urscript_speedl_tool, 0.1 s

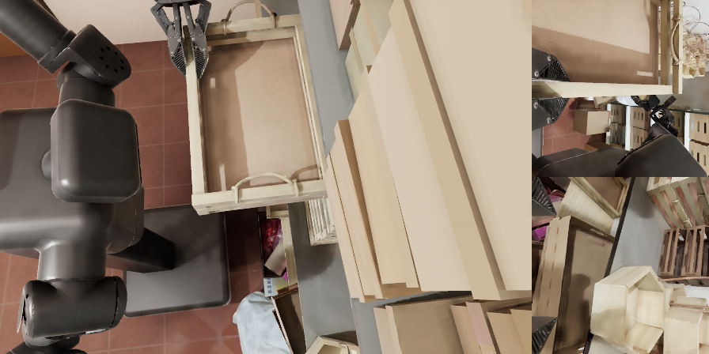R -33 894 -199, 72 57 39, 47 1 -88, 103. L -135 507 387, 10 65 -75, -99 1 -13, 16. Camera 950, 0 94 33, 100 0 0

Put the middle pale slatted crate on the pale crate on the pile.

speedl(in_tool([0.000, 0.000, 0.000, 0.00, 0.00, 0.00]), a=5) # right
rq_move(0) # right
speedl(in_tool([0.087, -0.145, 0.034, 0.25, 0.02, -0.12]), a=5) # left
rq_move(255) # left
